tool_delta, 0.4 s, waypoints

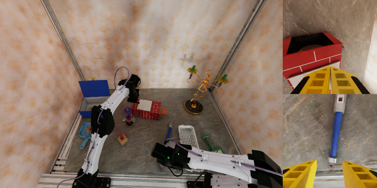R 119 742 204, -9 96 28, 96 16 -24, 39. L -51 693 605, 16 92 36, 22 -39 89, 0. Camera 823, -1 72 69, 100 1 0

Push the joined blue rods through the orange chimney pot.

R464494492506514504501 L500500500
